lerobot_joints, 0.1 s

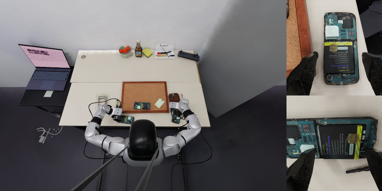R joints -63 -67 66 17 6 31 72, 282 -276 24, -5 0 -100, 96 -28 -4, 65. L joints -37 71 -40 11 -25 -8 -77, 232 174 50, -12 -62 -77, -99 16 2, 60. Camera -46 -2 1002, 44 1 -90, 1 -100 -1
{"right_j1.pos": -62.6, "right_j2.pos": -66.9, "right_j3.pos": 66.1, "right_j4.pos": 17.4, "right_j5.pos": 6.2, "right_j6.pos": 31.3, "right_j7.pos": 71.7, "right_grip.pos": 80, "left_j1.pos": -36.7, "left_j2.pos": 70.6, "left_j3.pos": -40.4, "left_j4.pos": 11.2, "left_j5.pos": -24.5, "left_j6.pos": -7.8, "left_j7.pos": -77.5, "left_grip.pos": 73}

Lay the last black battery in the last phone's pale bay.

{"right_j1.pos": -63.1, "right_j2.pos": -66.6, "right_j3.pos": 66.3, "right_j4.pos": 17.6, "right_j5.pos": 5.9, "right_j6.pos": 31.0, "right_j7.pos": 72.2, "right_grip.pos": 82, "left_j1.pos": -36.7, "left_j2.pos": 70.6, "left_j3.pos": -40.4, "left_j4.pos": 11.2, "left_j5.pos": -24.5, "left_j6.pos": -7.8, "left_j7.pos": -77.5, "left_grip.pos": 72}
